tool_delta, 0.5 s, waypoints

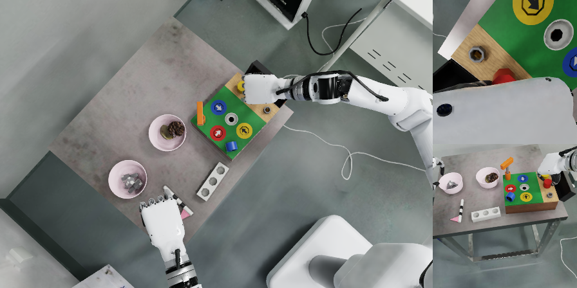R 118 906 291, -1 100 0, -100 -1 -2, 31, tips -39 124 190, -45 173 208, -50 121 152, -70 125 143, -91 131 136. L -123 795 -23, -11 88 46, -20 -47 86, 25, tips 22 98 202, 22 159 213, 33 118 159, 55 122 155, 77 127 151. Camera 1001, 0 99 16, 100 0 0

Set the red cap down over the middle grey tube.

R500499509501500500469t500500500i500500500 L500500500500500500504t500501500i500499500
